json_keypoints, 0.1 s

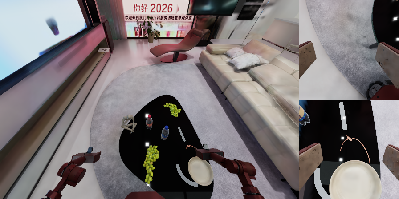R 513 -396 214, 53 2 -85, 4 -100 0, 74. L 494 408 195, 48 1 -88, 1 -100 -1, 74. Base. Head 0 47. Camera 272 -1 1035, 68 -1 -74, -1 -100 0
{"right": {"points": [449.9, -397.7, 316.2, 511.5, -348.5, 214.2, 514.9, -442.5, 214.3]}, "left": {"points": [436.5, 407.3, 299.9, 494.5, 361.3, 194.4, 494.0, 455.3, 195.1]}, "base": [0.0, 0.0, 0.000], "head": [0.000, 0.827]}

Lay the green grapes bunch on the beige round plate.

{"right": {"points": [449.9, -397.6, 316.1, 511.3, -348.3, 214.1, 514.7, -442.3, 214.1]}, "left": {"points": [436.3, 407.2, 299.7, 494.4, 361.2, 194.2, 493.9, 455.2, 194.8]}, "base": [9.1, 3.3, 0.000]}
